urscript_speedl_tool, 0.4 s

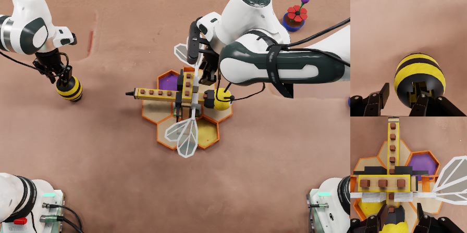R 77 818 459, -26 97 1, 8 1 100, 52. L -449 939 500, -7 96 -25, 96 0 -27, 46. Camera 1042, -1 93 36, 100 2 0

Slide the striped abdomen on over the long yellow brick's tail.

speedl(in_tool([0.000, 0.000, 0.000, 0.00, 0.00, 0.00]), a=5) # right
rq_move(105) # right
speedl(in_tool([-0.003, -0.001, -0.002, 0.00, 0.00, 0.00]), a=5) # left
rq_move(238) # left
